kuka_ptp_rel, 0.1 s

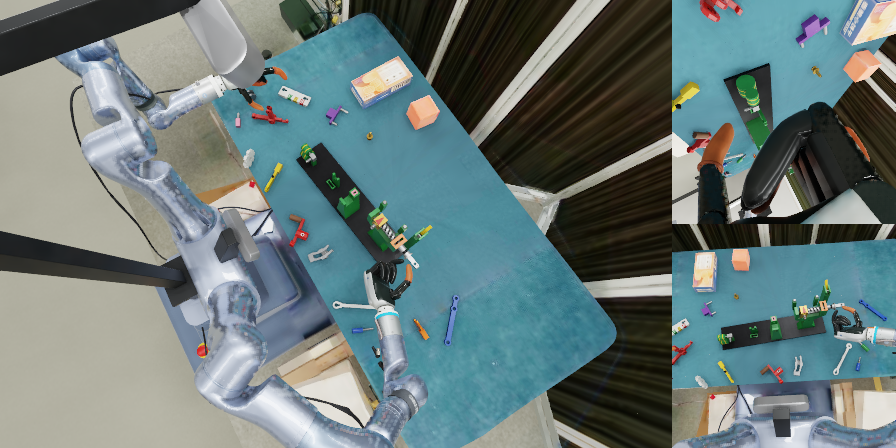R joints 27 -64 24 -78 19 -51 -269, 407 -223 178, 98 -1 -21, -14 70 -70, 21, tips -35 95 112, -58 113 138, -43 77 79, -57 76 66, -73 78 56. L joints -5 -63 -4 -100 85 86 1, 331 386 200, 46 -63 -63, 87 16 47, 101, tips 20 67 139, 30 160 140, 30 83 80, 44 81 69, 59 84 56. Camera 197 -224 1051, 12 20 -97, 87 -50 0

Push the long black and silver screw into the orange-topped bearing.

R: PTP_REL {A1 -0.51, A2 -0.20, A3 0.13, A4 -0.38, A5 1.32, A6 -0.47, A7 2.55}
R: GRIP(26.5)
L: GRIP(101.0)
